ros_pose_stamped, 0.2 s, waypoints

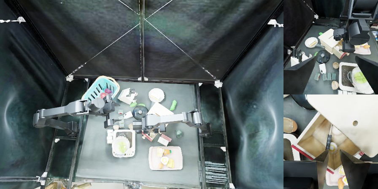R -8 -85 102, 3 -5 -100, 4 -100 6, 24. L 53 109 290, 11 -78 -62, -99 -14 1, 86. Camera -291 -43 1340, 40 2 -92, 1 -100 -1
right_pose: {position: {x: -0.0078, y: -0.0846, z: 0.1016}, orientation: {x: 0.999, y: 0.022, z: 0.015, w: 0.028}}
right_gripper: {position: 0.0236}
left_pose: {position: {x: 0.0526, y: 0.1089, z: 0.2900}, orientation: {x: 0.679, y: -0.589, z: 0.329, w: 0.289}}
left_gripper: {position: 0.0860}

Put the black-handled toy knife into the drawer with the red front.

right_pose: {position: {x: -0.0078, y: -0.0850, z: 0.1422}, orientation: {x: 0.999, y: 0.022, z: 0.015, w: 0.025}}
right_gripper: {position: 0.0238}
